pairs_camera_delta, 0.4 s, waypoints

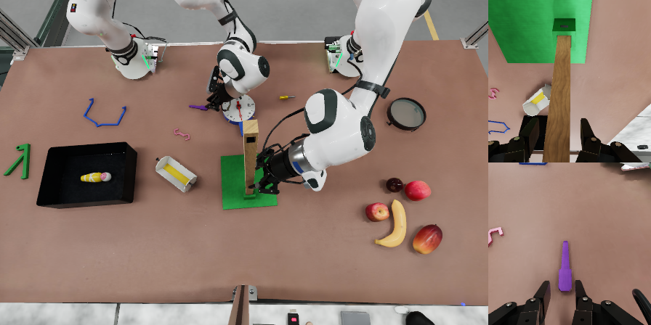R -158 -267 1037, -65 15 75, 16 -93 32, 32. L 25 49 717, -63 30 71, 7 94 -34, 51. Camera 939, -2 -33 -94

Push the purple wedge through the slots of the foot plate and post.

R: position x=-21 y=+4 z=+26 rotation rx=+0.0 ry=-0.3 rz=+0.7 grip=+1 | L: position x=+12 y=-6 z=-12 rotation rx=+0.0 ry=+0.1 rz=+0.0 grip=-1
